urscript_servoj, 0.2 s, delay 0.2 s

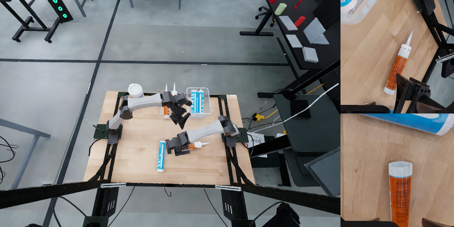R joints 21 125 104 -69 0 4, -111 -102 85, 0 -1 -100, 98 21 0, 74. L joints 7 129 131 -65 28 -36, 4 -42 199, -37 -48 -79, -62 -51 60, 74. Camera -291 23 1052, 41 0 -91, 2 -100 2
servoj([0.3647, 2.1889, 1.8165, -1.2092, -0.0040, 0.0714]) # right
rq_move(0) # right
servoj([0.1227, 2.2599, 2.2798, -1.1336, 0.4810, -0.6308]) # left
rq_move(0) # left

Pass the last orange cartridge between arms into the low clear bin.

servoj([0.3634, 2.2446, 1.6799, -1.0233, -0.0045, 0.0700]) # right
